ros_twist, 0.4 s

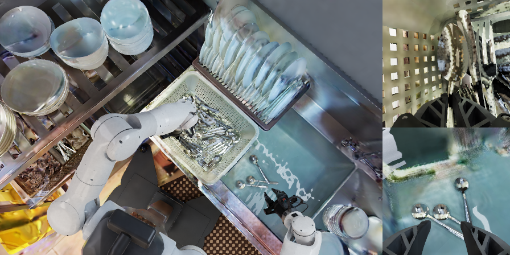R 353 -427 181, 38 45 -81, 77 -64 0, 37. L 389 97 200, -22 20 -96, 90 -34 -28, 4. Camera 233 -88 1367, 19 9 -98, 45 -89 0

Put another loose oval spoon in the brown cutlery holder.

right_twist: {linear: {x: 0.000, y: 0.000, z: 0.000}, angular: {x: 0.00, y: 0.00, z: 0.00}}
right_gripper: {position: 0.037}
left_twist: {linear: {x: 0.000, y: -0.002, z: 0.041}, angular: {x: -0.01, y: 0.00, z: 0.00}}
left_gripper: {position: 0.000}
